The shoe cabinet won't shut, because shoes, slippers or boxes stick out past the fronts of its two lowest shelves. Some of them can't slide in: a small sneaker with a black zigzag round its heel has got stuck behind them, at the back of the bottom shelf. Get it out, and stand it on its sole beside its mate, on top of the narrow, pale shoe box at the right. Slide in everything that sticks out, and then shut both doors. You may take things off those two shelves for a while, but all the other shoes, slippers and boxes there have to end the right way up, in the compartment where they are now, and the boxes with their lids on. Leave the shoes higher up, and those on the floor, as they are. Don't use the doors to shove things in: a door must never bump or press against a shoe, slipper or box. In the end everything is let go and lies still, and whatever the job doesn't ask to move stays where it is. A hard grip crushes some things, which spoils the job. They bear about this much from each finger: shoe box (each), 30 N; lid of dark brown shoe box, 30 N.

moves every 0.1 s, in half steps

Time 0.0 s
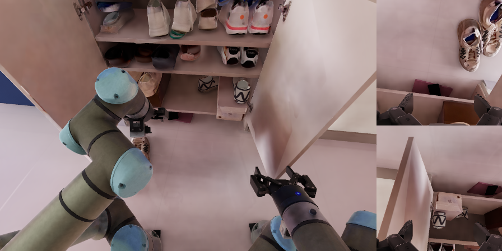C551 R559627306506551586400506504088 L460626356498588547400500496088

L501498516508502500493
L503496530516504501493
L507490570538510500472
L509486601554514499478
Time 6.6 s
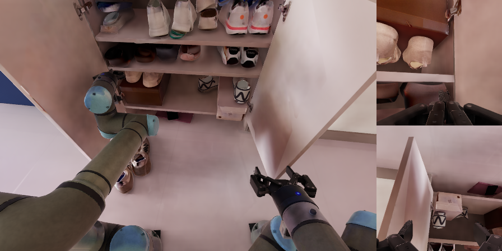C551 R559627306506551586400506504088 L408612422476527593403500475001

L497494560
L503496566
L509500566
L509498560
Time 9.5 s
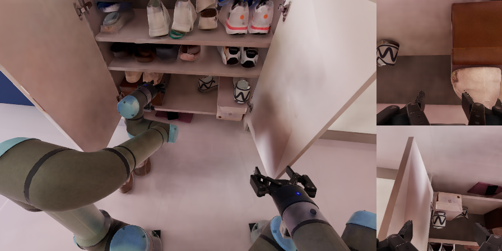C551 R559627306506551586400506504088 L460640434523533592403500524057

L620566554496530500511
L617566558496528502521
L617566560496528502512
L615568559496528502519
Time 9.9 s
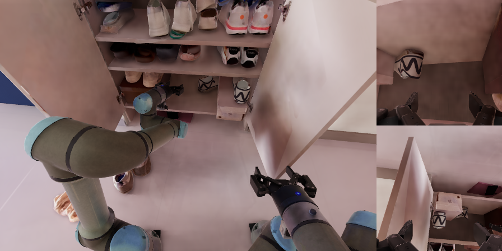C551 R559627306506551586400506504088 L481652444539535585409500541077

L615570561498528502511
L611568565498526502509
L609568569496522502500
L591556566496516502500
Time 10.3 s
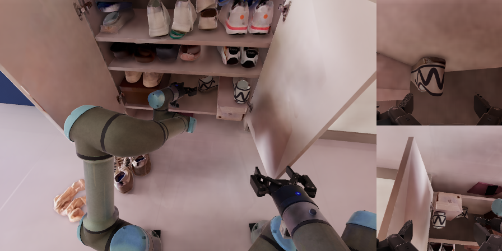C551 R559627306506551586400506504088 L501664456551537578416501555087

L579548560496510504500
L550532542498506502500
L535522530
L513510513
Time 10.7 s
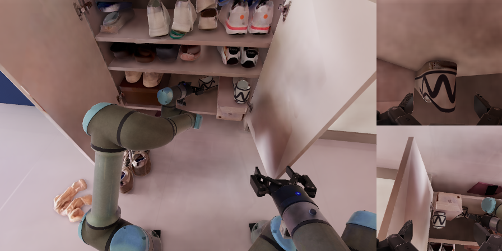C551 R559627306506551586400506504088 L510669463554539575419500558088

L506504506
hold
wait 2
L507510514496506504500
L515518527494510506500
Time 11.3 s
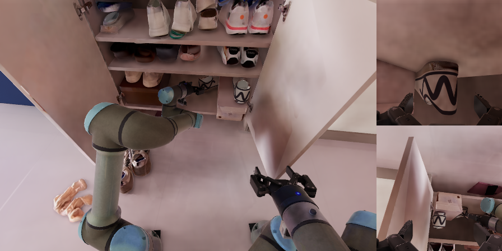C551 R559627306506551586400506504088 L512670465555540573420500559088

L528530545490516510500
L536534552490516510500
L541532556492512506500
L542526552496506502500
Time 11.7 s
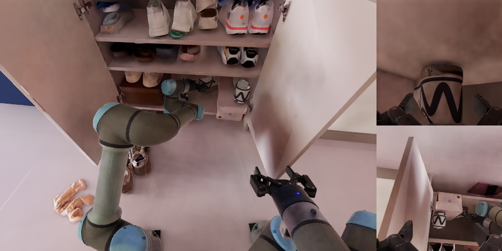C551 R559627306506551586400506504088 L518675474558547566425500566088

L534520542
L531514531
L515510517500500500460
L508504506500500500460
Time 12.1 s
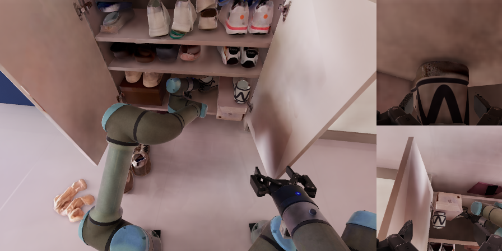C551 R559627306506551586400506504088 L523678479559547566425501566080

L500502500500500500460
L500500500500500500463
L500500500500500500465
L500500500500500500465
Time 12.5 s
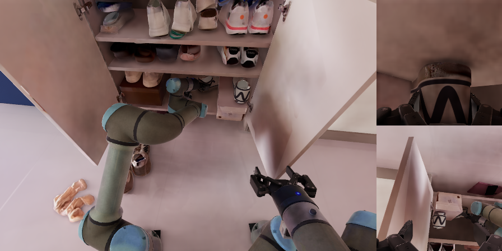C551 R559627306506551586400506504088 L523678479559547566425501566071

L484500495500498500465
L468498489500496500490
L445496477500492502490
L433494473500490502490
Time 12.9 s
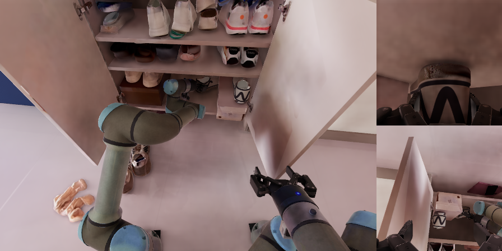C551 R559627306506551586400506504088 L517678477557547567423500564070

L428492459500484500490
L428492451500480498490
L433492429500470500490
L438494417502466500490
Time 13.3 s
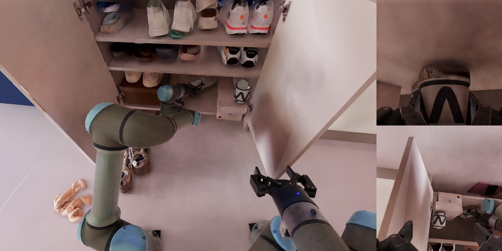C551 R559627306506551586400506504088 L504678467546548575415500553069

L444494403502460500490
L446496403502458498490
L452496404500458500490
L452496406500458500490
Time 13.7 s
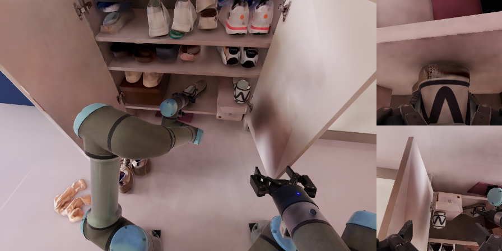C551 R559627306506551586400506504088 L494677450525547584404500529069

L465496428500470500490
L474498451500478500490
L489498479500492500520
L496498490500496500520
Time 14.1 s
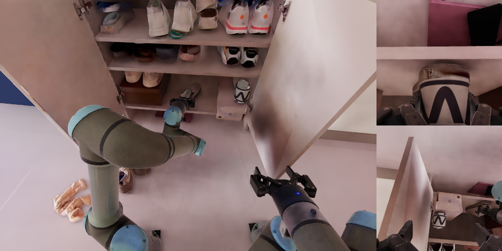C551 R559627306506551586400506504088 L490677441515548587401500517071

L500498498500500500520
L500498498502500500514
hold
hold
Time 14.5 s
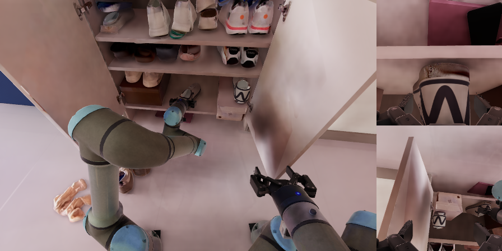C551 R559627306506551586400506504088 L490677441515547587401500517088

L498490494498502500500
L497478488496504500500
L491444474492510502500
L488420461488514503500
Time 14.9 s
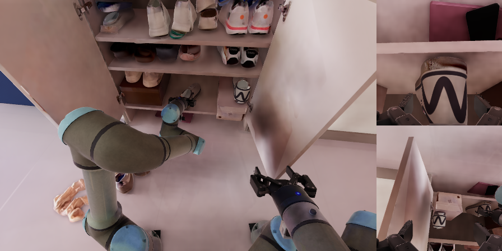C551 R559627306506551586400506504088 L489672438518550585402500520088

L484412461486518503500
L484422467484520503500
L480450491480526507479
L476468507476530509479
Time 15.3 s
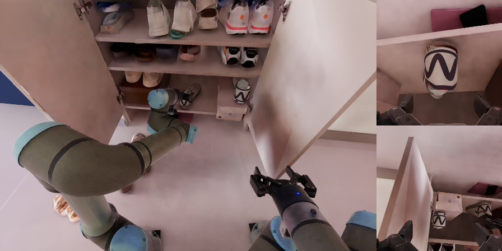C551 R559627306506551586400506504088 L486660434527561575406500534080

L473490525475532511463
L473496529475530511477
L481502523482524509477
L487502517488516505491
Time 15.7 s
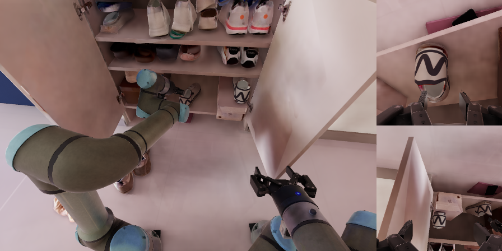C551 R559627306506551586400506504088 L482659438535572560413500550047

L494502508496508502494
L498500506
hold
hold
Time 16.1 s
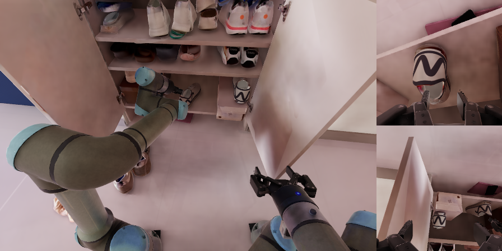C551 R559627306506551586400506504088 L482659438536573558414500552044

hold
L504508510
L507516518500498500500
L512530535500496500500
L516538543
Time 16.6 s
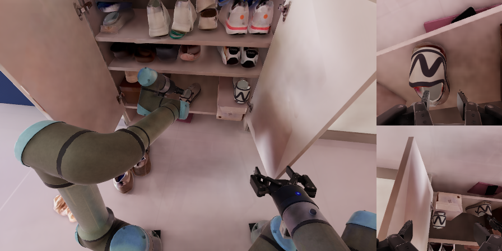C551 R559627306506551586400506504088 L483663442535573559414500551044

L520544545
L520546539
L522544537
L520544537
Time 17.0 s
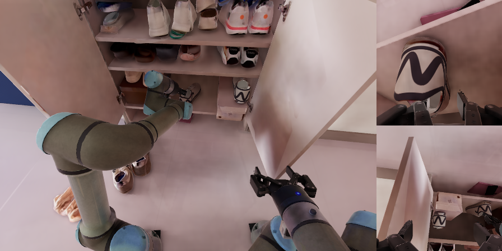C551 R559627306506551586400506504088 L487671449535573559414500550044

L517534529
L511526521
L508512510500498500460
L504504506500498500460
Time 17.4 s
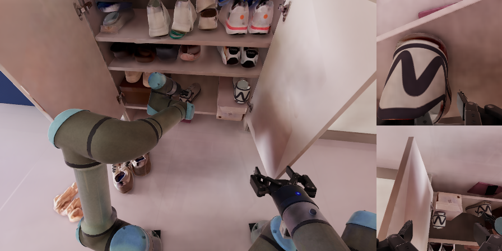C551 R559627306506551586400506504088 L489675453534573559413500550036

L502500500500500500460
L500500500500500500472
L500500500500500500486
L500500500500500500489
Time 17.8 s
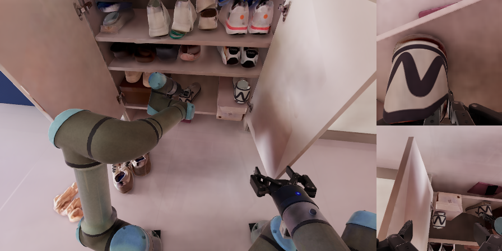C551 R559627306506551586400506504088 L489675453534573559413501550011

L500500500500500500489
L500500500500500500489
L498492490
L497482480
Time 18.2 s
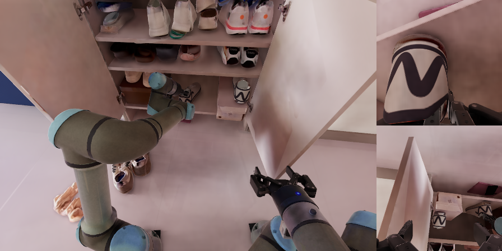C551 R559627306506551586400506504088 L489675452534573559413501550011

L494466462
L492456452
L494460456
L495470468
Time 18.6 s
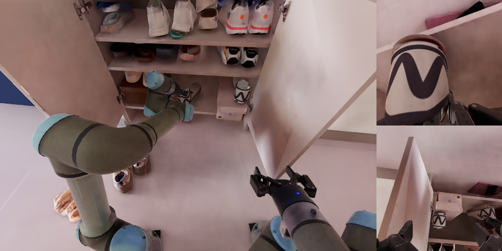C551 R559627306506551586400506504088 L488669445534573559413501550011

L497486486
L498492492
hold
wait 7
L503496484504498500490
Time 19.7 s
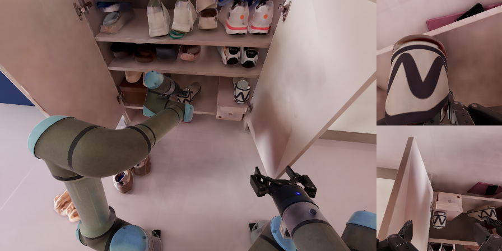C551 R559627306506551586400506504088 L487667443534573559413500550011

L505494468508498498490
L517482427518492495490
L525474397524490491490
L542462370526482491490
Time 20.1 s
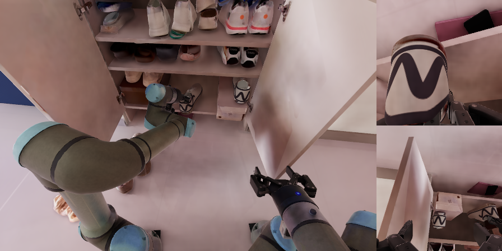C551 R559627306506551586400506504088 L491664429533565568411498545011

L550456368524480493490
L568446375516472497490
L575438383512470499490
L592428406500466502490
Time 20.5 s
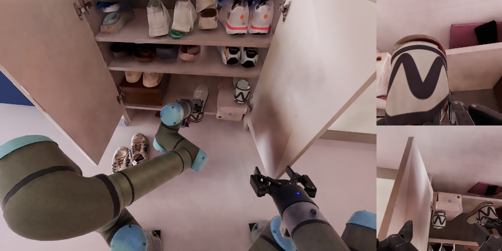C551 R559627306506551586400506504088 L503654407521558579404496529011

L602426423492464504490
L606430467482468505490
L602438497480474505490
L592460552478490505490
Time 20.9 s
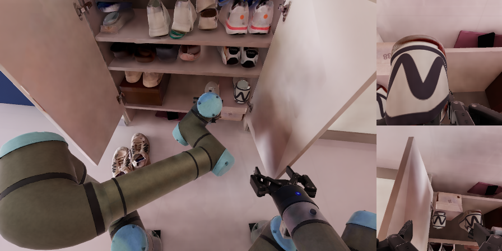C551 R559627306506551586400506504088 L521642402505566575401495512011

L586478584480500507490
L568508621490518508490
L556524635500528506490
L540536622504524504490
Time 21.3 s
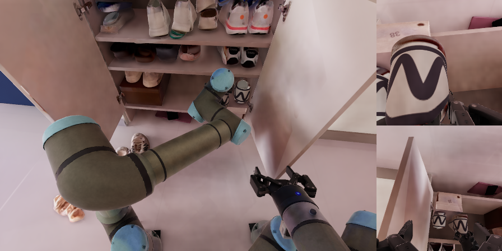C551 R559627306506551586400506504088 L533643422510570570403491522011

L537532602502510502490
L525526559
L516522537
L506512510500500500525
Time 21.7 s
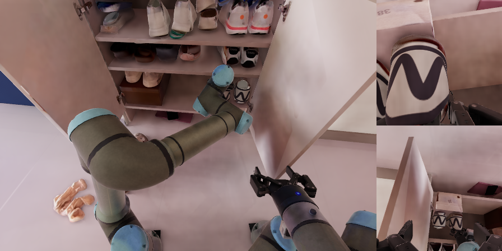C551 R559627306506551586400506504088 L537648432511570571403491524011

L504506508500500498525
L502502502500500498525
L502502502500500500516
L500504502
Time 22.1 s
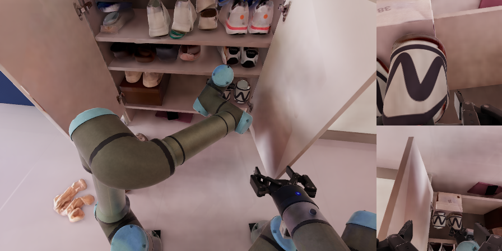C551 R559627306506551586400506504088 L537648433511570571403491524036

L500504502
L500504502
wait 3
L498490490
L497478480
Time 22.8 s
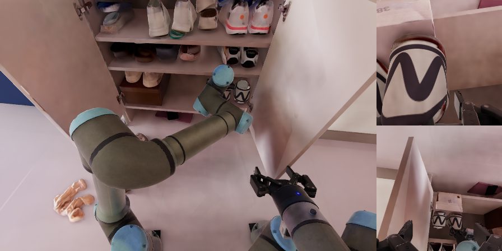C551 R559627306506551586400506504088 L537647432511570570403491524036

L492444452
L489418433
L482410415
L480420413
